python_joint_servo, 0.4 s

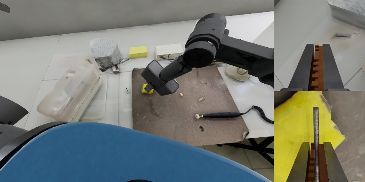R joints 18 95 -71 91 70 -74, 372 35 62, 18 34 -92, 45 81 38, 2. L joints -81 14 -109 -107 114 -6, 372 480 365, 65 0 -76, -40 -85 -33, 0. Base. Head 15 66. Camera 147 17 486, 39 15 -91, 24 -97 -6
right.servo_j([0.319, 1.656, -1.243, 1.589, 1.219, -1.289])
right.gripper.move(0.002)
left.servo_j([-1.408, 0.251, -1.910, -1.873, 1.983, -0.107])
left.gripper.move(0.000)
base.move(0.000, 0.000, 0.000)
head.move(0.253, 1.151)

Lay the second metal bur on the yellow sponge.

right.servo_j([0.285, 1.656, -1.244, 1.556, 1.211, -1.285])
right.gripper.move(0.000)
